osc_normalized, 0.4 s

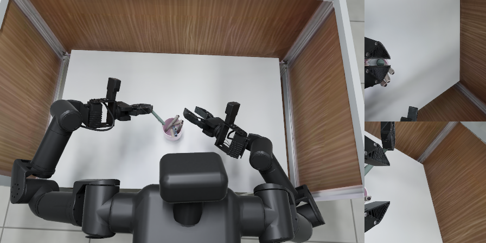R 393 -11 234, 62 67 -41, 36 -71 -61, 61. L 399 163 222, 36 -69 -63, -48 -72 50, 12. Camera 8 14 1267, 31 1 -95, 4 -100 0

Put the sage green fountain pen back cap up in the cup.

[0.084, -0.069, 0.047, 0.206, 0.108, -0.074, -0.12, 0.067, -0.066, 0.051, -0.358, 0.027, 0.167, 1.00]
